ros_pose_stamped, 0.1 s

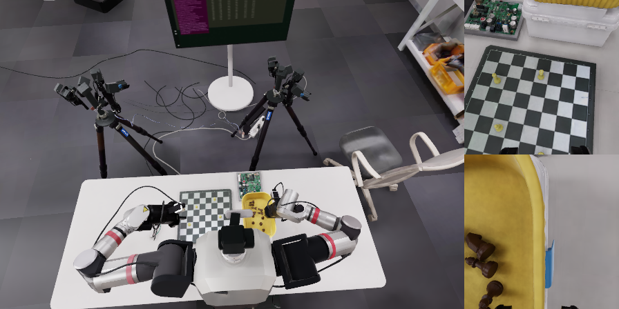R 247 -224 189, 9 12 -99, -2 -99 -12, 30. L 253 243 277, 16 -70 -70, -98 -22 0, 30. Camera -90 7 1497, 48 -2 -88, -6 -100 -1
right_pose: {position: {x: 0.2471, y: -0.2242, z: 0.1893}, orientation: {x: -0.997, y: 0.011, z: -0.045, w: 0.060}}
right_gripper: {position: 0.0299}
left_pose: {position: {x: 0.2526, y: 0.2431, z: 0.2772}, orientation: {x: 0.719, y: -0.578, z: 0.302, w: 0.241}}
left_gripper: {position: 0.0296}

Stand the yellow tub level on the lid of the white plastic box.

right_pose: {position: {x: 0.2469, y: -0.2270, z: 0.2049}, orientation: {x: -0.997, y: 0.010, z: -0.045, w: 0.060}}
right_gripper: {position: 0.0303}
left_pose: {position: {x: 0.2526, y: 0.2429, z: 0.2772}, orientation: {x: 0.719, y: -0.577, z: 0.302, w: 0.241}}
left_gripper: {position: 0.0303}
